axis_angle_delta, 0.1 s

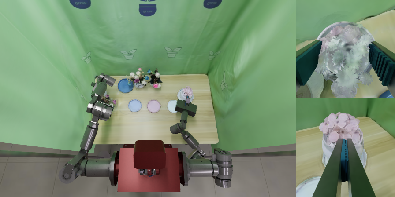R 485 -304 130, 83 -29 -47, -33 -94 -1, 0. L 561 411 108, 11 37 -92, 95 -31 -1, 58. Camera 38 14 1246, 37 -1 -93, 0 -100 1

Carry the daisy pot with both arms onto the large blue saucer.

right position: 0.0 0.0 0.0
left position: -0.1 -1.1 0.0; rotation: 0.01 -0.01 -1.00 5.3; gripper: 1.8
